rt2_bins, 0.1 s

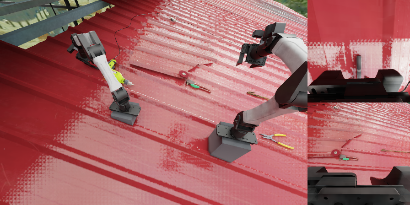R 334 -321 316, 74 3 -67, 2 -100 -2, 74. L 312 763 155, 29 39 -87, 96 -12 27, 34. Camera -421 19 717, 63 18 -75, 27 -96 0

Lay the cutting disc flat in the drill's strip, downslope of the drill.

0 128 128 128 128 128 128 0 129 124 141 129 127 127 138
